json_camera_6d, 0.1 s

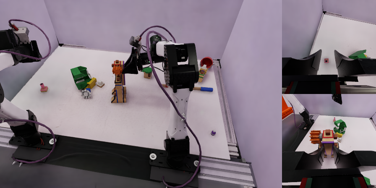R -82 -122 878, -99 15 6, -6 -69 72, 31. L -540 -192 935, -5 -37 93, 100 -6 3, 48. Camera 727, 0 -70 -71
{"right": {"position": [-0.082, -0.122, 0.878], "rotation": [-0.150, -0.708, -0.690, -0.059, -0.690, 0.721], "gripper": 0.031}, "left": {"position": [-0.540, -0.192, 0.935], "rotation": [-0.039, -0.926, -0.375, 0.998, -0.055, 0.032], "gripper": 0.048}}

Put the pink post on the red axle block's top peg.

{"right": {"position": [-0.078, -0.111, 0.897], "rotation": [-0.192, -0.736, -0.649, -0.031, -0.656, 0.754], "gripper": 0.020}, "left": {"position": [-0.533, -0.154, 0.947], "rotation": [-0.041, -0.936, -0.350, 0.999, -0.050, 0.015], "gripper": 0.047}}
